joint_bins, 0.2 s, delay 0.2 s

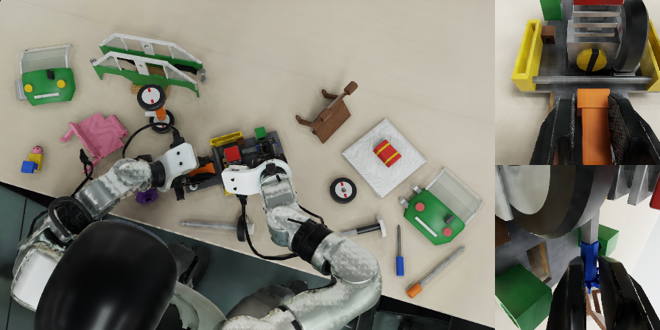R joints -75 -51 90 -15 -6 37 14, 360 -48 45, 67 37 -65, 51 41 76, 12. L joints -15 34 -18 -23 -18 43 -27, 286 41 28, 54 -68 -50, -79 -62 -1, 22. Camera 55 -128 928, 28 11 -95, 36 -93 0

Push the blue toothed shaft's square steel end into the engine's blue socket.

121 131 129 132 131 127 140 0 128 128 128 128 128 128 128 0
